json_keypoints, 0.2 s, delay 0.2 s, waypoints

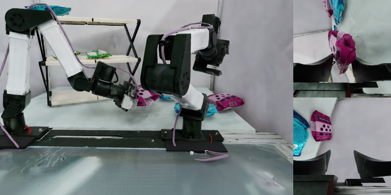R 205 -450 239, 84 -39 -37, 26 -30 92, 84. L 204 -95 90, 47 -80 -38, -20 33 -92, 58. Camera -605 -178 324, 96 4 -28, 4 -100 0
{"right": {"points": [103.7, -403.2, 284.0, 191.0, -434.3, 191.7, 218.4, -466.0, 287.1]}, "left": {"points": [147.3, 0.5, 135.6, 196.2, -82.2, 53.8, 211.6, -107.6, 125.8]}}

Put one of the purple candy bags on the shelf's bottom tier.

{"right": {"points": [102.8, -404.0, 284.2, 190.6, -434.0, 192.0, 218.1, -465.8, 287.4]}, "left": {"points": [146.2, -0.9, 161.8, 204.5, -96.3, 114.4, 209.8, -103.7, 150.5]}}
